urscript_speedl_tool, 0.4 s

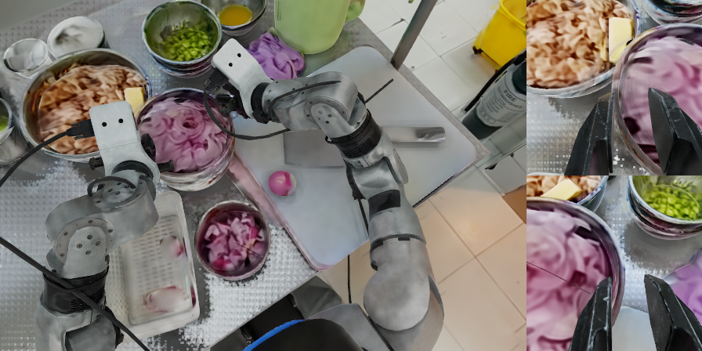R -70 478 338, -66 56 50, 59 -2 81, 20. L -195 461 238, -24 58 78, 96 4 27, 21. Camera 618, 0 93 37, 100 0 0

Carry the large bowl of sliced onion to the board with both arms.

speedl(in_tool([0.003, -0.018, 0.011, 0.07, -0.04, -0.03]), a=5) # right
rq_move(194) # right
speedl(in_tool([0.004, -0.017, 0.011, 0.08, 0.01, -0.14]), a=5) # left
rq_move(193) # left
